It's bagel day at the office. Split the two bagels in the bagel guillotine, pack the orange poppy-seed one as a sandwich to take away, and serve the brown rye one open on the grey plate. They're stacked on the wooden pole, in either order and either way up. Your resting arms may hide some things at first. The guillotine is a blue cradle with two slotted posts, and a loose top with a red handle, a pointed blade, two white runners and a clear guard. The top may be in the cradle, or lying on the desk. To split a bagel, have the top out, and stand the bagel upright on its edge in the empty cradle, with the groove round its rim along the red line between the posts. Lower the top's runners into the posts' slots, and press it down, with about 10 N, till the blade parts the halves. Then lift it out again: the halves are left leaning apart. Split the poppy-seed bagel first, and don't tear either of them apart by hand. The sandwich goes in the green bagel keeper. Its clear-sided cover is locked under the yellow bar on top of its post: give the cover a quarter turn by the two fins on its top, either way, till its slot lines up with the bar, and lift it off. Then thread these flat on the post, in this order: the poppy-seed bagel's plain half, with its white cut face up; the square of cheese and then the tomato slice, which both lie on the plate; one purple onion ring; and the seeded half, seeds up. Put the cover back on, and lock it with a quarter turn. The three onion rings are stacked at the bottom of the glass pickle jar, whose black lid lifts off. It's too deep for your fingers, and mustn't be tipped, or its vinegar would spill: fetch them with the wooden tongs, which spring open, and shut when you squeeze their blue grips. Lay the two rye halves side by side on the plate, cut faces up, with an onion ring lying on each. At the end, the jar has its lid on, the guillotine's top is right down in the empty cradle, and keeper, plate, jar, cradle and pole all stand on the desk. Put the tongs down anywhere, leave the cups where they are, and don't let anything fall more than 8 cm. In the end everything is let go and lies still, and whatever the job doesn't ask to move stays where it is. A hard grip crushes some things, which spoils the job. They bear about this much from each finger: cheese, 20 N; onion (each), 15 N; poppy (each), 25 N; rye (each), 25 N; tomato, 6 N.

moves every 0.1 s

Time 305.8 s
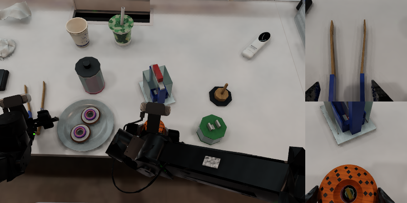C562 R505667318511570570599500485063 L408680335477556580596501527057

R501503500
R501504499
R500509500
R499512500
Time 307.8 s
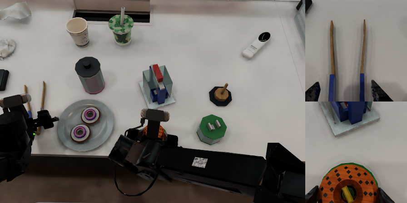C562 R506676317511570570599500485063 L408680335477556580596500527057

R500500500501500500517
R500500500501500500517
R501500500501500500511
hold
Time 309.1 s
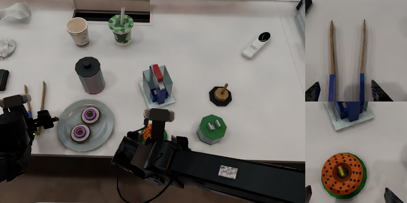C562 R509664311506576565600499491079 L408680335477556580596500527057

R524490498486492497500
R525494499486490497500
R528494500483488497500
R525493502486491498500
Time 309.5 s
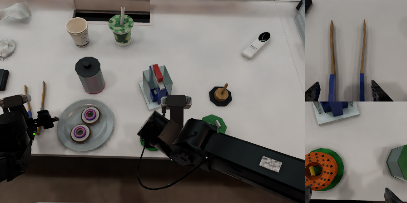C562 R519661313504585553600495500079 L408680335477556580596500527057

R523494501486490498500
R527494502484488499500
R524493503487491500500
R523496503486489499500
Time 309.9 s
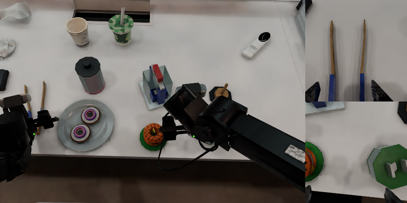C562 R531658316502593538599493511079 L408680335477556580596500527057

R526497504484488499500
R523497504487490500500
R521501502487490500500
R520502502486490500500
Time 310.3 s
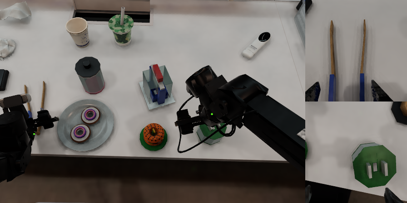C562 R540657319501597523597494522079 L408680335477556580596500527057

R521502504487491500500
R512501500490492501500
R507504499492493501500
R506507499492494502500
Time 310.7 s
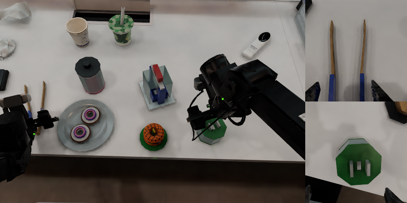C562 R546658321502599514596494529079 L408680335477556580596500527057

R505508500492495502500
R504506500494496502500
R502505499495497502500
R502504499494497502500
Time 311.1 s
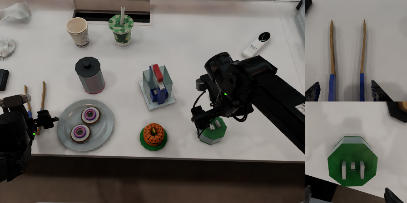C562 R549661321502600507594496534079 L408680335477556580596500527057

R502505500494497502500
R502505499495497502500
R501503498496498502500
R498501498497499502500
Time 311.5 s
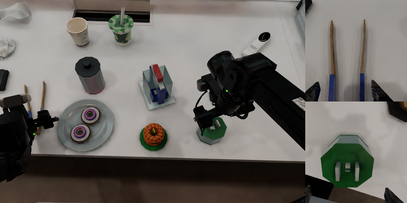C562 R551662322502600504593496536079 L408680335477556580596500527057

R497500498497499503500
R496500498498499503500
R496500497498500503500
R496500497498500502500
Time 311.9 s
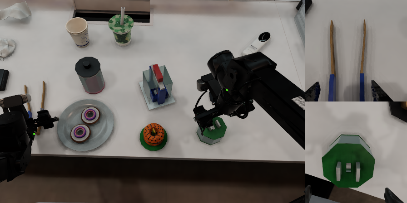C562 R551662322501600502593498537079 L408680335477556580596500527057

R498500498
hold
hold
hold
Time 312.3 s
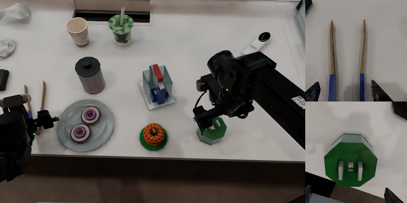C562 R550662322500600501593499537079 L408680335477556580596500527057

hold
hold
R499508500500500501471
R499514500500500501471
R499517501500500501482
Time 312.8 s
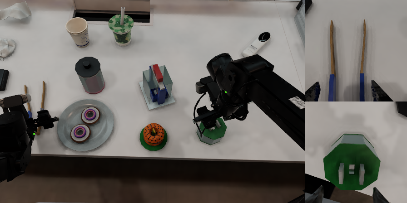C562 R550665321500600501593500537053 L408680335477556580596500527057

R500510502
R500508502
R500509501
R500510500
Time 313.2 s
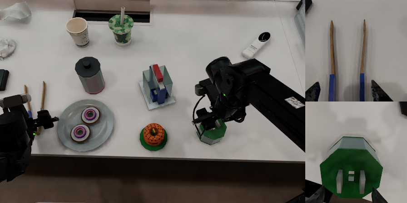C562 R550669321499600501593500537051 L408680335477556580596500527057

R500509501
R500509501
R500509501
R500507501
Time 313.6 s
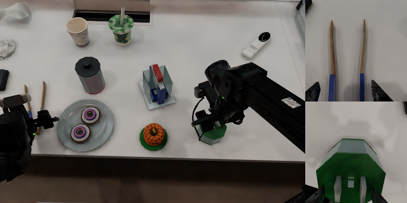C562 R550671321499600501593500537051 L408680335477556580596500527057

R500504501
R500502501
hold
hold
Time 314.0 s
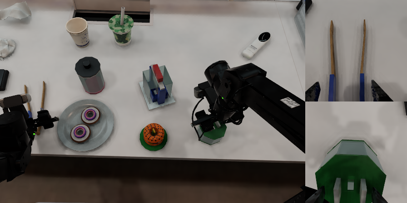C562 R550672322499600501593500537051 L408680335477556580596500527057

R500501500500500500471
R500501500500500500471
R500501500500500500483
R500501500500500500491
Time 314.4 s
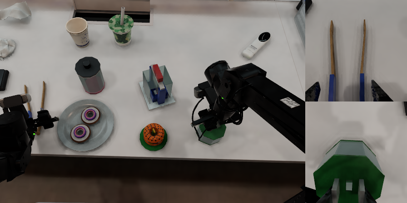C562 R550672322499600501593500537032 L408680335477556580596500527057

R500501500500500500491
R500501500500500500491
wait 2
R500493500
R500486499
R489472498
R479461497
R464459495
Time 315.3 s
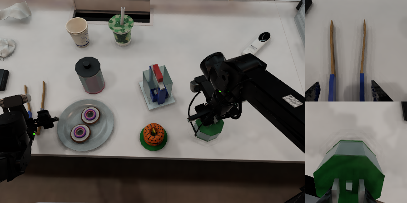C562 R546665322499600501593500538032 L408680335477556580596500527057

R457463492499500500490
R458473492
R465480492
R468483493
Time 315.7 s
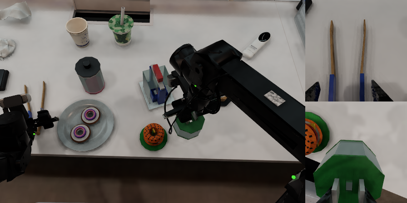C562 R528653320499600501592501539032 L408680335477556580596500527057

R481488496
R479490496
R474490496
R469490496
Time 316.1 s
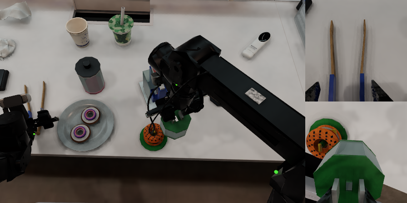C562 R520651319499600501592500539032 L408680335477556580596500527057

R478492496
R484498497
R487502498
R487503498
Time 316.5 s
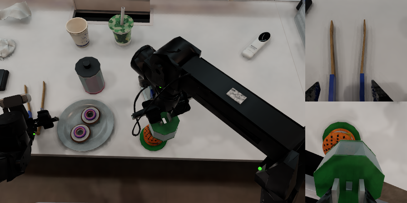C562 R511652317500600500592500538032 L408680335477556580596500527057

R488502499
R491500501
R493500501
R493499501
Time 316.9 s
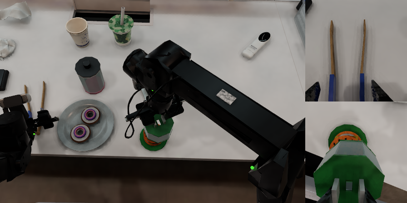C562 R508653317500600499592500538032 L408680335477556580596500527057

R493499500502500500490
R493499501
R495498501
R498498501
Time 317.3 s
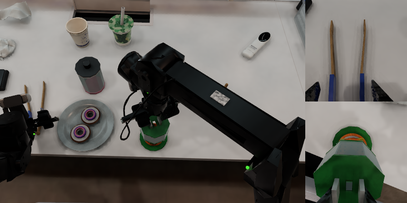C562 R505654316500600500592500539032 L408680335477556580596500527057

R500496501
R500496502
R501496501
R501496501
R501497501
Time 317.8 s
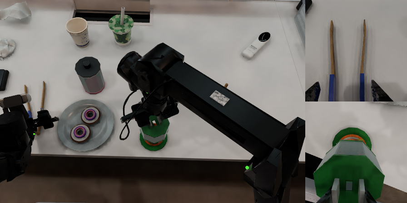C562 R505654317500600500592500538032 L408680335477556580596500527057

R500497500
R500497500
hold
hold
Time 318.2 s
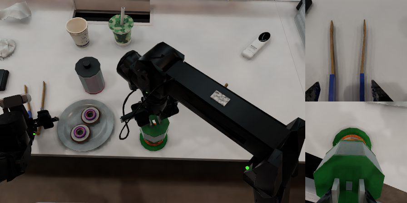C562 R505654317500600501592500538032 L408680335477556580596500527057

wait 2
R500502500
R500504500500501501490
R500509501
R499511501
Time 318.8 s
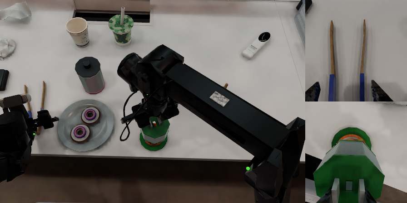C562 R505656317500600501593499538032 L408680335477556580596500527057

R498517501
R498521501
R498521502
R498518502
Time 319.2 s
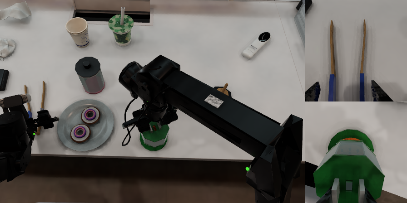C562 R506663316501600501593499538032 L408680335477556580596500527057

R498514502
R498508501
R498506501
R498507501
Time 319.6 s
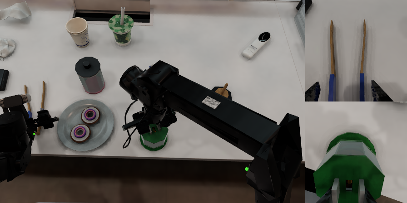C562 R505667317500600501593500538032 L408680335477556580596500527057

R499509501
R499509501
R499509500
R499509500
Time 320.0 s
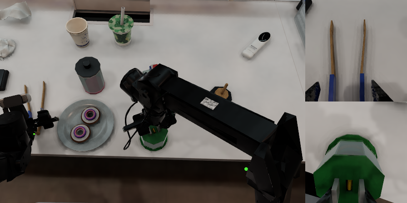C562 R505669317500600501593500538032 L408680335477556580596500527057

R499507500
R499504500
R499503500
R499503500
R500503500
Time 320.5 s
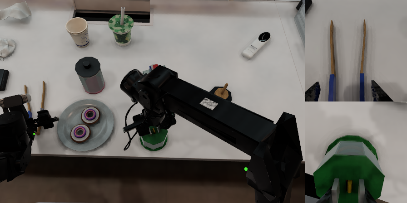C562 R505670317499600502593500538032 L408680335477556580596500527057

R500503500
R499502500
hold
hold
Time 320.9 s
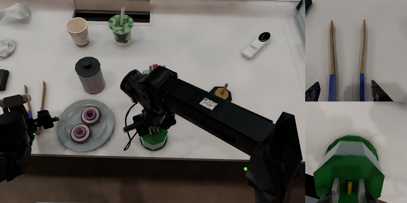C562 R505670317499600501593500538032 L408680335477556580596500527057

R499501500500500501514
hold
R500501500500500500496
R501500500500500499488
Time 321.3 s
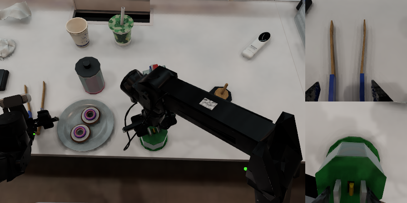C562 R505671317499600501593501538036 L408680335477556580596500527057

R502500499500500499492
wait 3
R501500500
hold
R501500500500477499500
R501500500501455499500
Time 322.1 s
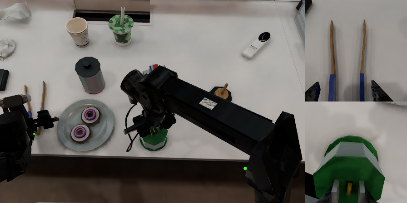C562 R505671317499600501586500551032 L408680335477556580596500527057

R500500500501441499500
R499500501501437499500
R498500501501436499500
R498500501501435500500
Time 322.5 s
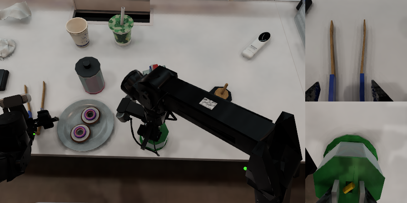C562 R505671317499600500528500596032 L408680335477556580596500527057

R498500501501435500500
R498500500501435500500
R498500500501458500500
R499500500501481500500
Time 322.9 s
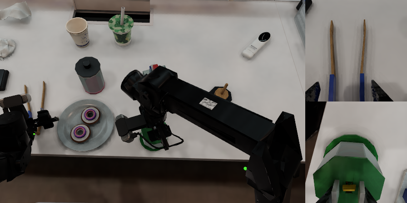C562 R505671317499600500467500595032 L408680335477556580596500527057

R498500500501494501500
hold
R498500500
R498500500
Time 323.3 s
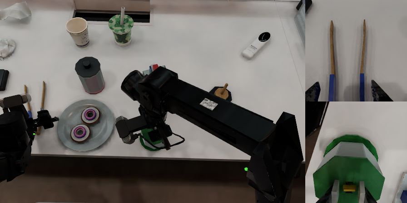C562 R505671317499600500463499593032 L408680335477556580596500527057

hold
hold
hold
hold
R499500500500500500518 L501490492
